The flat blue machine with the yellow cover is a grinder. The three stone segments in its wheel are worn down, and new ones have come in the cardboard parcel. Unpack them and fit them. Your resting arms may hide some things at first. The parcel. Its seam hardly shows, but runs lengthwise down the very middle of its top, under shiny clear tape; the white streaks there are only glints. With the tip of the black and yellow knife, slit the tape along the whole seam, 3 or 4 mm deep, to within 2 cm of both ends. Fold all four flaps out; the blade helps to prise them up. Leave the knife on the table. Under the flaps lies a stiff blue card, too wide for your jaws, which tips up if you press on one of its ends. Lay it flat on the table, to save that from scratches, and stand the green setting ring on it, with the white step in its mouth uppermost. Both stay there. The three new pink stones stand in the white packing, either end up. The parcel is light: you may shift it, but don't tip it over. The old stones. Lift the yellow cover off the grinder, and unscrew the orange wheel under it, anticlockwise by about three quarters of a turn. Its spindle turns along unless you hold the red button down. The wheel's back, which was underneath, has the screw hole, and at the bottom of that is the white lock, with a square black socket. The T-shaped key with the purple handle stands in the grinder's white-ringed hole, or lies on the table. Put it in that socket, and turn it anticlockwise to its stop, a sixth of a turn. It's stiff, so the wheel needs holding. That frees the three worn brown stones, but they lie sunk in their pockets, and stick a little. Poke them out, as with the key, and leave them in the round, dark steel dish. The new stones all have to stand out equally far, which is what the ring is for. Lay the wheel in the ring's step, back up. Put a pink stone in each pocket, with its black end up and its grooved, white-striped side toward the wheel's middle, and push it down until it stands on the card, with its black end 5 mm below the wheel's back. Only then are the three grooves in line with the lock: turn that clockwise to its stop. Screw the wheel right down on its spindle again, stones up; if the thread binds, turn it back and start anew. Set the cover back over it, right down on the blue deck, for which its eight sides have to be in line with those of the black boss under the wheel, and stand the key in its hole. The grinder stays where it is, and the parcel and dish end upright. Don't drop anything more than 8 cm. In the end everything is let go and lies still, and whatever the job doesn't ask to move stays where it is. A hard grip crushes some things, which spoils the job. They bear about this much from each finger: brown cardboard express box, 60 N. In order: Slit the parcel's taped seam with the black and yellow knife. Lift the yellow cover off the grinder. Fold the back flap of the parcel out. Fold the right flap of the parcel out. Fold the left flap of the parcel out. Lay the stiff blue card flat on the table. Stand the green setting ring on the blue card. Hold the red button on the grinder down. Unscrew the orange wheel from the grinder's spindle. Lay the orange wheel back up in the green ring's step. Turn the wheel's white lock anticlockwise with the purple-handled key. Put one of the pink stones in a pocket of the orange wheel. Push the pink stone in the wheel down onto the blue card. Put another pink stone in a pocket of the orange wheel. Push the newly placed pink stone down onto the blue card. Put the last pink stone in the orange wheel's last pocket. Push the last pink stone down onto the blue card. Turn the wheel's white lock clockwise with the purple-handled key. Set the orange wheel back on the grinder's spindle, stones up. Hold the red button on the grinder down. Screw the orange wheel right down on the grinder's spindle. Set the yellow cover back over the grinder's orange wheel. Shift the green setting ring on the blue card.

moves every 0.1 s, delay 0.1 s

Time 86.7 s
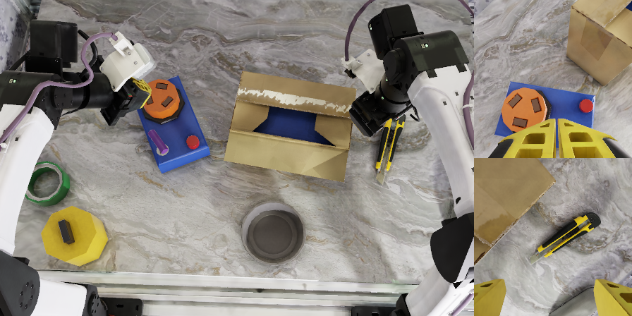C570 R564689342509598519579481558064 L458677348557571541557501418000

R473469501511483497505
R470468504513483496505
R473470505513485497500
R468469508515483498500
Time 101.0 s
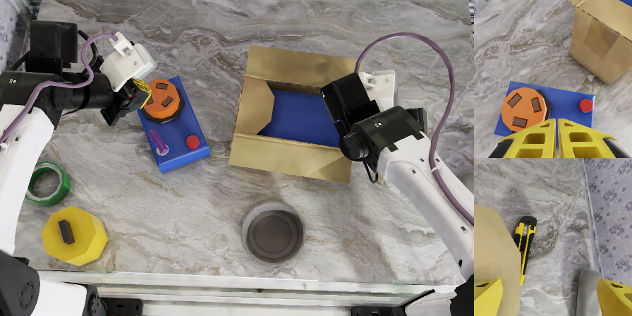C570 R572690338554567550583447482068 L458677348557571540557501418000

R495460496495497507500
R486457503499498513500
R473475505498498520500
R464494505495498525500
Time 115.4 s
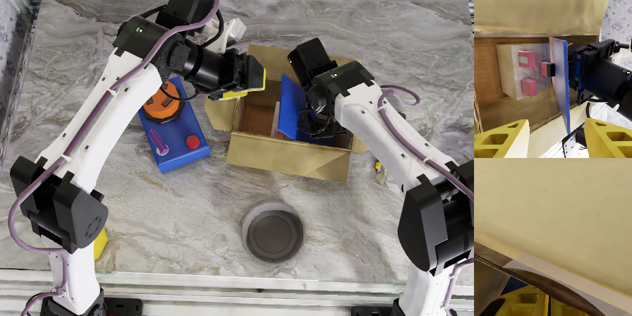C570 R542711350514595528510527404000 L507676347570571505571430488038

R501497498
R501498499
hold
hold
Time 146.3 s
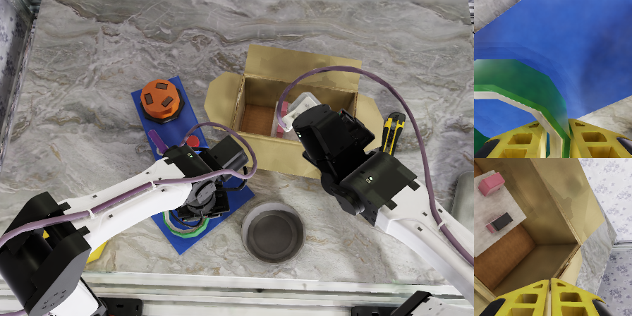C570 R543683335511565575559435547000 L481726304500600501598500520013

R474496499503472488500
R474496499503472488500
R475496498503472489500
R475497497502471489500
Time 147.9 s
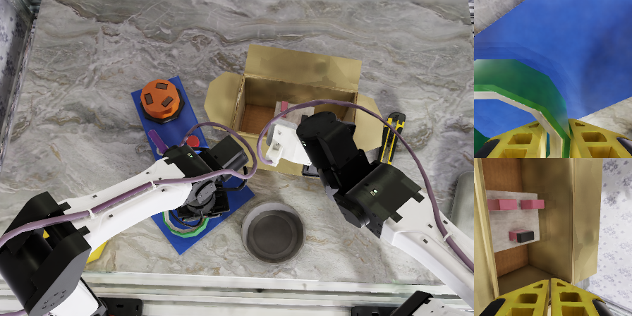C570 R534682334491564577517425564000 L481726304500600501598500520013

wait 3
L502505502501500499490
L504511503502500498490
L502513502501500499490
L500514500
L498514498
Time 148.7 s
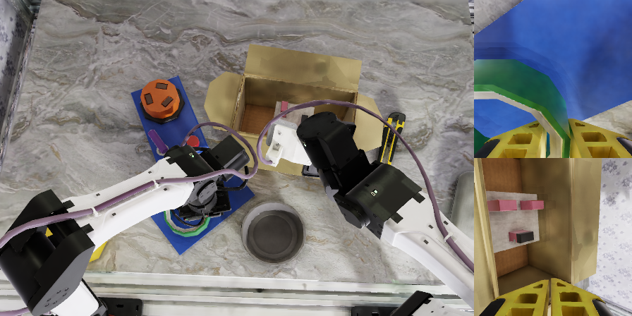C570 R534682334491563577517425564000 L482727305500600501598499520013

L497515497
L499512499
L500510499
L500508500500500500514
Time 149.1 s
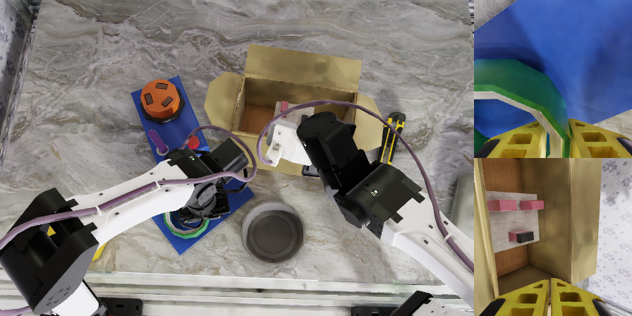C570 R534682334491563577517425564000 L481729304500600501598500520013

L499507499500500500505
L494506494498500502521
L490505489496500504514
L489490489496501504510
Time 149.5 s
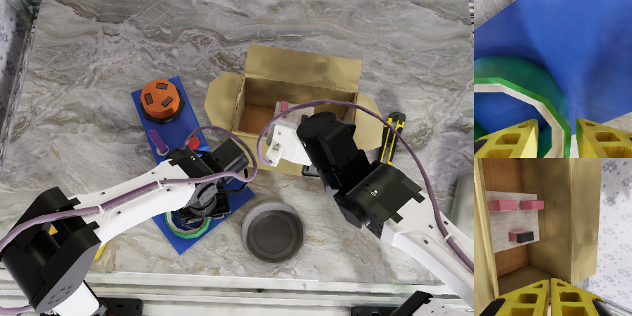C570 R534682334491563577517425564000 L481730304500600501598500520030

L489475489496501504500
L490460491497501503500
L495462495
L493462500502509499505
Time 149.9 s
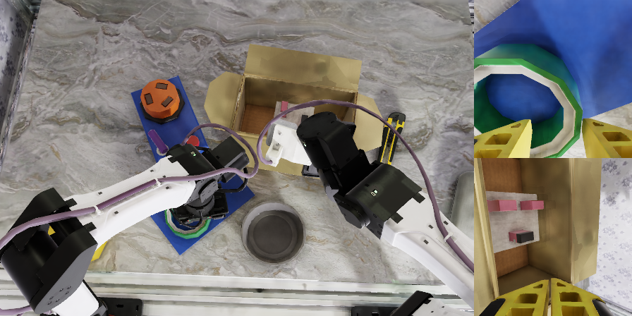C570 R534682334491563577517425564000 L480725303496600498598504520035

L490465502503516498505
L487464505504523499507
L485461509505526498505
L481462512505528499508
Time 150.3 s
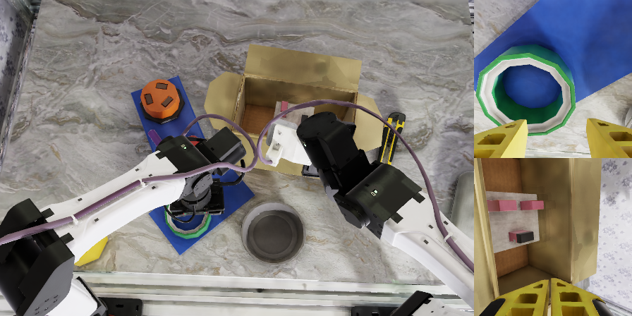C570 R534682334491563577517425564000 L479716304498600501600502506042

L478464513504530499506
L475468517503531500508
L474470521503532500506
L472474526502532500508
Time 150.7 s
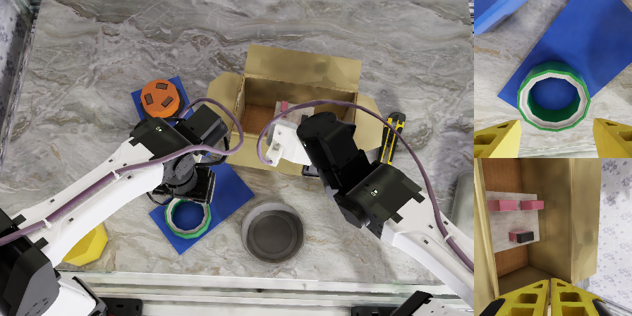C570 R534682334491564577517425564000 L473708311499600504598501482052

L472477528502532500506
L480484520501526500500
R485501502502497498500 L484492518498524500507
R470500503504494496500 L486498518496522500506
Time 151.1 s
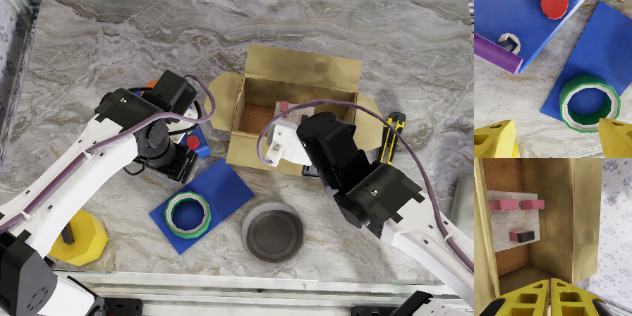C570 R534682333491564577517425564000 L465701321501600508591502459060

R457500506505491495500 L485498523496522500500
R462498511506493496500 L488497518497517498500
R459490514510493498500 L491497518497518497507
R455483513513492499500 L493498520496519496507
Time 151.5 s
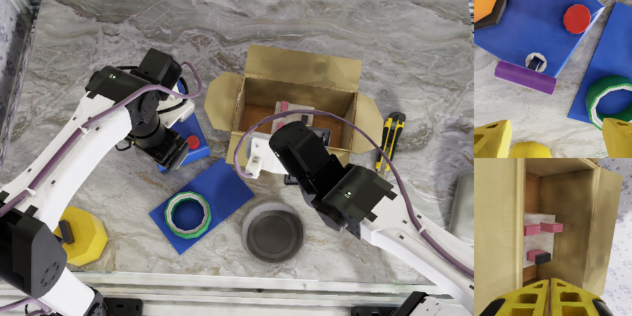C570 R524687331488566574507426567000 L459701329499600506583504445065

R447482512515490499500 L492500526496520495500
R455484512513492500500 L494501520496517495500
R457488509512493498500 L498501520496518494508
R456490505511494496500 L501500522496519493508
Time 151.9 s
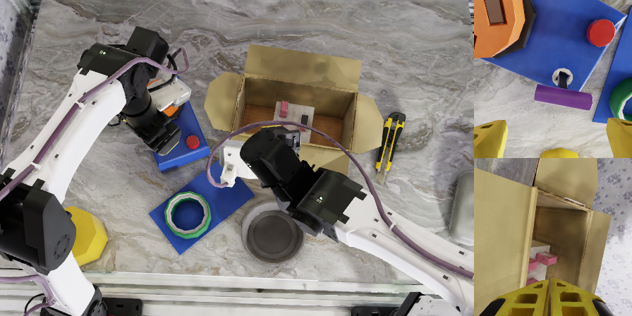C570 R512687331483561577498421562000 L455701338500600504574503433072

R449493501510493494500 L502501528497520492505
R448496500509493493500 L504503527498521492508
R450498500507495491500 L507504524499521492508
R452499501507496491500 L511503523500522491500
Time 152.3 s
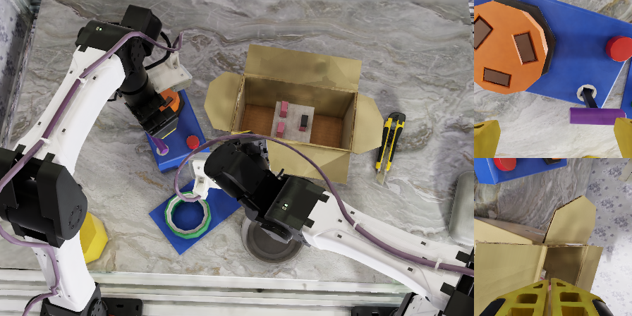C570 R498688329480559579486419557000 L455702349503600504562501422083

R454506502505496487500 L512503520500522492506
R459516502503496483500 L511503517501523493506
R467520504502496482500 L510503512500521494500
R474528508502496480500 L509504509500522496500
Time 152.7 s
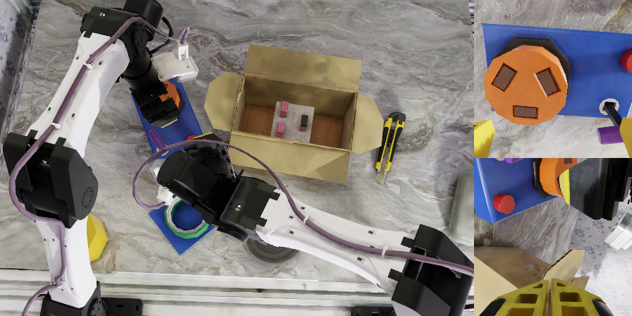C570 R483690329480558579476419553000 L457703357507600505546501411090

R478533512503495478500 L508504510501524497500
R483528513503495482500 L507504506500520498500
R488533515502495481500 L504505505500521499500
R492533516502494482500 L503505504501521501500
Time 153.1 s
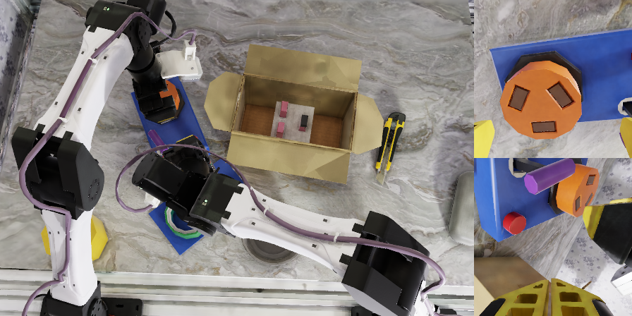C570 R476699331486561578461424552000 L458703361508600506528504404090

R492526516502496485500 L502505502501519501500
R494526517502497489500 L500505503501519503500
R494521521503498493500 L498506505501520503500
R495517523503499495500 L498506506501519504500
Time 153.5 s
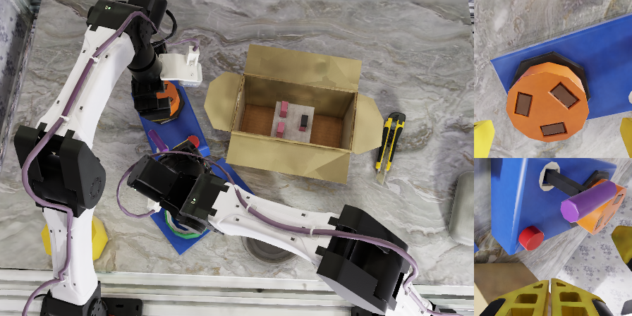C570 R474707332490563577449430551000 L458704362506600507511506401090

R494516524504500498500 L497507506501520505500
R493514522503500499500 L496506505501520505500
R492511520503500500500 L496505504501519505500
R493511518 L498504504501514503500
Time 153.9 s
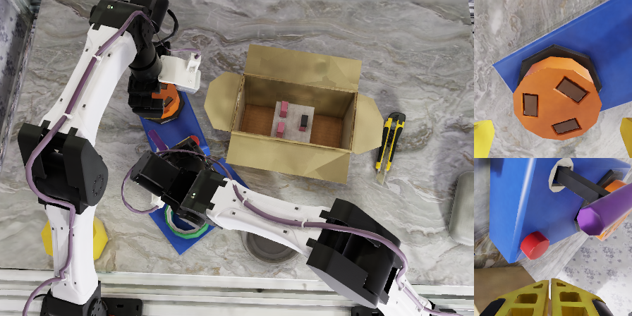C570 R475711336491563577447432550000 L456705363502600508493508401090

R494512517 L500504503501509501500
R494512517502500499500 L501504503500505500500
R495514516 L502504503500503499500
R496513515 L503504502
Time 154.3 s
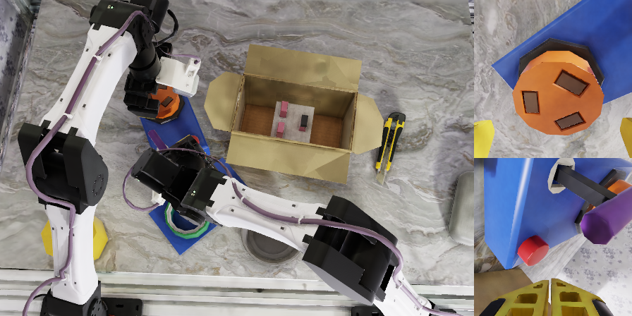C570 R475712338491563578447431549000 L455705364500600508485508401090

R495510513 L503504502
R495508512 L503504502
R495507511 L503503502
R495508511 L503503502
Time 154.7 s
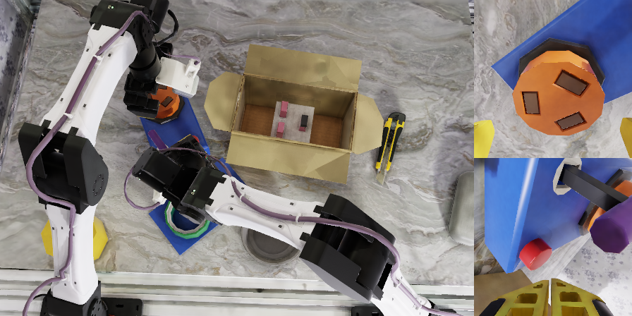C570 R475713338492563578446432549000 L455706364500600508484508402090

R495508511 L502501501
R496507510
R497503507
R497498503
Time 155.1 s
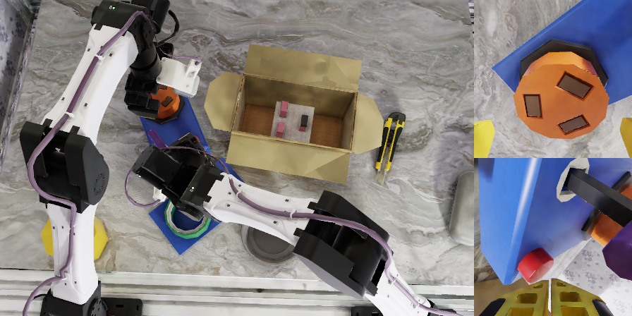C570 R474716340493562578446432549000 L455706364500600508483508402090

R497496501
R498498500
hold
R501501499
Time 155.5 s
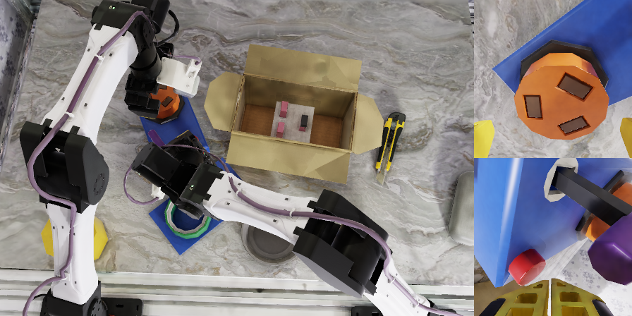C570 R474715341492561578446431548000 L455706364500600508483508402090

R501501499
R501501499
R501501499
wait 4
R501505499 L500509500497499500500
R501507499 L500516500495499501500
R501509499 L500522500493498501500
R501511499 L500523499494499501500
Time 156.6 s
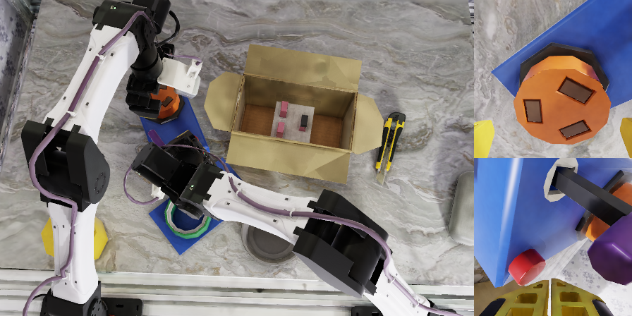C570 R473715341492561579446431548000 L456708365500600507483507402090

R501512499 L499518497495499500500
R502514498 L499513496497499500500
R503514498 L500514496497499500500
R503514498 L499515496
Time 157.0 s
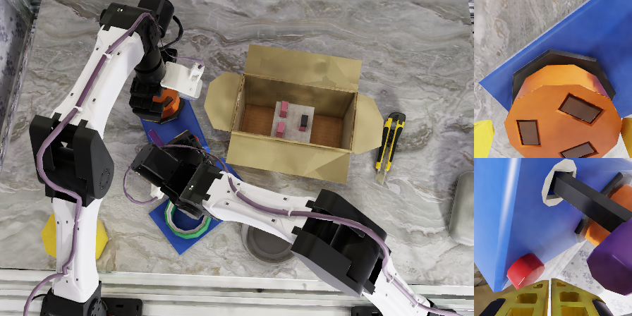C570 R473716342491561579447430548000 L456713365500600503483503401090

R503513498 L500511498
R504515496 L500509498
R504517495 L500505499
R504517495 L499505498
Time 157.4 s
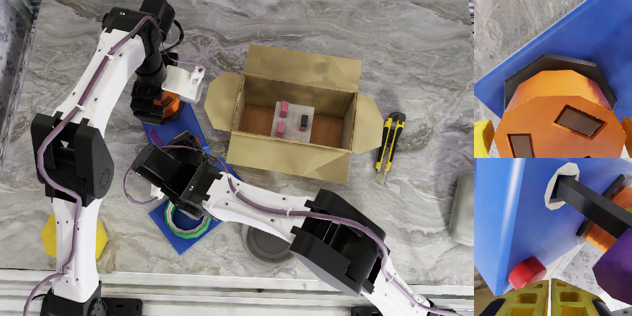C570 R473717342491561579447430548000 L456715364500600502483502401090

R503514496 L499504498
R503513496 L500504498
R504514496 L500503498
R504514496 L500503498
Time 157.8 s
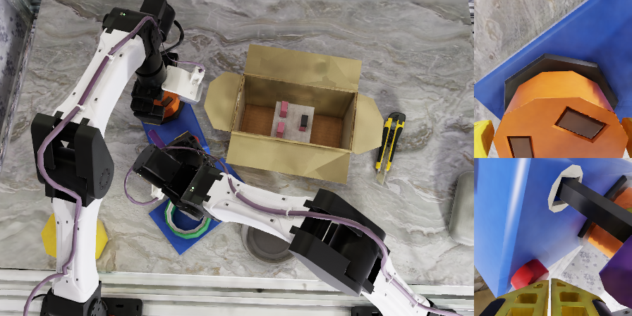C570 R473717342491560579448429548000 L456716364500600502483502401090

R505513496498501497500 L499503498
R505511497498501497500 L500502499
R505508497
R505507498
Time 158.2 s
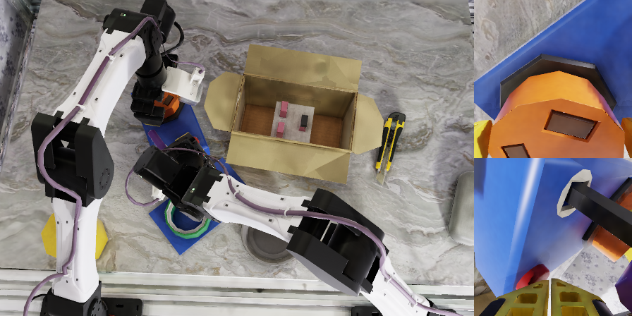C570 R473718342491560579448429548000 L456716364500600501484501401090

R505507498
R505507498498500497500
R504507497498500497500
R504507497498500497500
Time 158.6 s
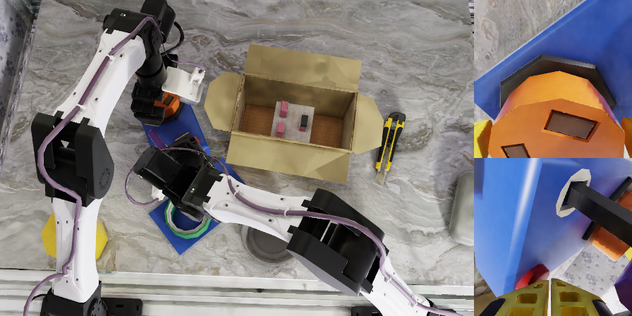C570 R473718342491560579448429548000 L456716364500600501484501401090

R504506498
R504506498
R503506498
R503506498
R503506498
R503506498
R503505498
R503505498
R503505498
R503505498
R503505498
R503505498
R502505498
R502505498
R502505498
R502505498
R502505498 L500500500500500500460
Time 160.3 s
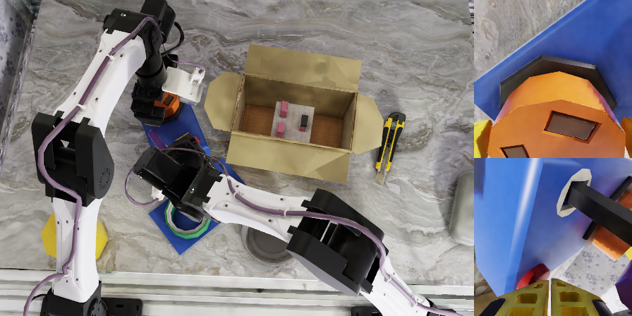C570 R473718342491560579448429548000 L456716364500600501484501401090

R502505498 L500500500500500500460
R502505498 L499500499499500500460
R502505498 L499500499499500500460
R502505498 L500500499500500500460
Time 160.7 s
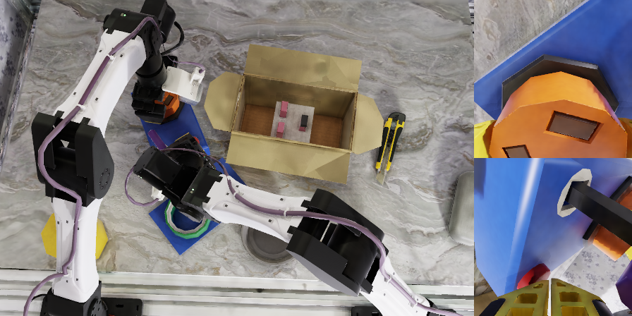C570 R473718342491560579448429548000 L456716364500600502484502401080

R502505498
R502505498
R502505498
R502505498
R502505498
R502505498
R502505498
R502505498
R502505498
R501505498
R501505498
R502505498
R502505498
R502505498 L499499499
R501505498 L499498499
R501505498 L500498499499479500490
R502505498 L500498499499459499490
R502505498 L500498499499442499490
R502505498 L499498499499433499490
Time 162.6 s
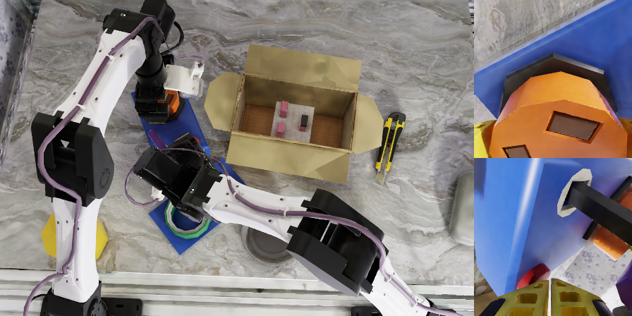C570 R473718342491560579448429548000 L456716364500600502505502400080

R502505498 L499498499498429499490
R502505498 L499498498498426499490
R502505498 L499498498498425498490
R501505498 L500498497498425498490
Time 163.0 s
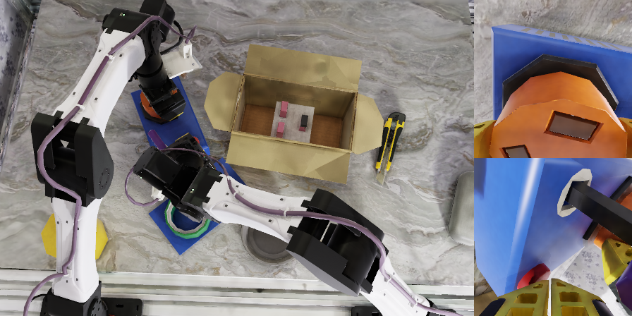C570 R473718342491560579448429548000 L456716364500600503565502424080

R502505498 L500498497498445499490
R502505498 L500497497498465499490
R502505498 L500497497498461499490
R501505498 L500497497498449498490
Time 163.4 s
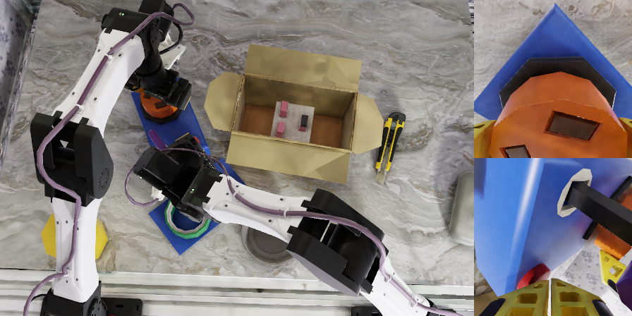C570 R473718342491560579448429548000 L455716364499600503594501466080

R501505498 L500497497497437498490
R502505498 L500498497497430498490
R502505498 L500498497498427498490
R502505498 L500498497498425498490
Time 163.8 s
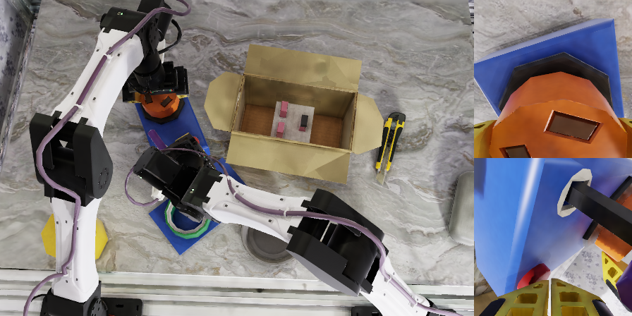C570 R473718342491560579448429548000 L455716364500600502598500522080

R501505498 L501498497498425498490
R501505498 L501499497498425498490
R502505498 L502499498498445498490
R502505498 L502499498498465499490
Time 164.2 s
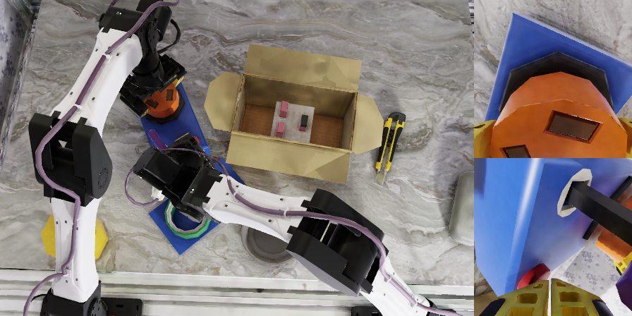C570 R473718342491560579448429548000 L455715364500600502561499579080

R502505498 L502500498499482499490
R501505498 L502499499499491500490
R501505498 L502499499499495500490
R502505498 L502499499499497500490
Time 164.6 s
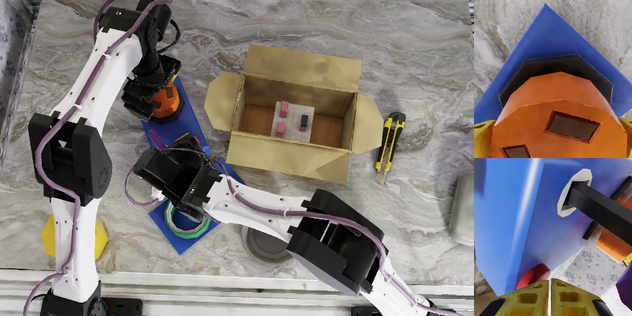C570 R473718342491560579448429548000 L455715364500600502544499590080

R502505498 L502499499499498500514
R501505498 L502499499499499500513
R502505498 L502499499499499500512
R501505498
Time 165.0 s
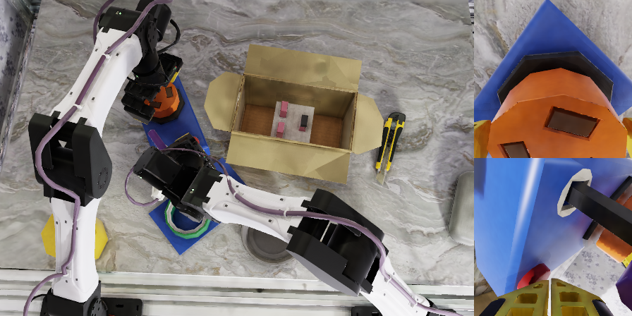C570 R473718342491560579448429548000 L455716364501600501542499591091

R502505498
R501505498 L500497500
R501505498 L500496501501520501500
R501505498 L500497501502540502500
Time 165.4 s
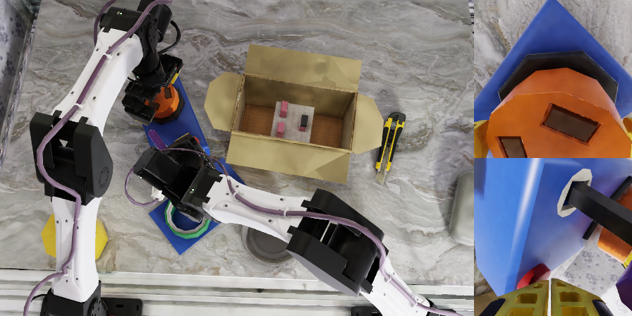C570 R473718342491560579448429548000 L455716363501600500542500591091

R502505498 L500498501502558502500
R502505498 L500499501502567502500
R502505498 L499498501502572502500
R501505498 L499498501502574502500
